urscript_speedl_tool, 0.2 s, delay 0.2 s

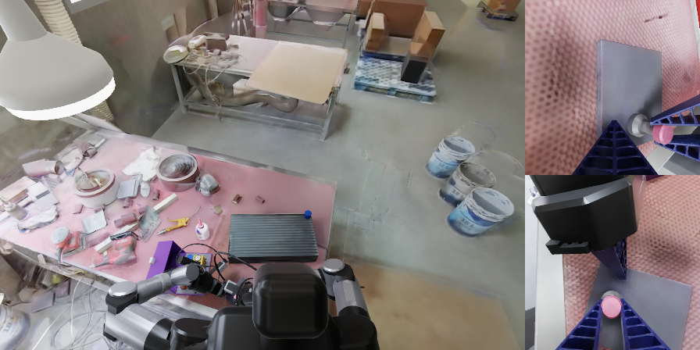R -96 1189 310, -51 84 19, 35 1 94, 20. L -124 1216 335, 66 75 1, 65 -56 -51, 0. Camera 1234, 1 75 66, 100 -2 0

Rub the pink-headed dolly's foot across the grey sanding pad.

speedl(in_tool([-0.021, 0.090, -0.008, 0.00, 0.00, 0.00]), a=5) # right
rq_move(241) # right
speedl(in_tool([0.000, -0.001, 0.002, 0.00, 0.00, 0.00]), a=5) # left
rq_move(255) # left
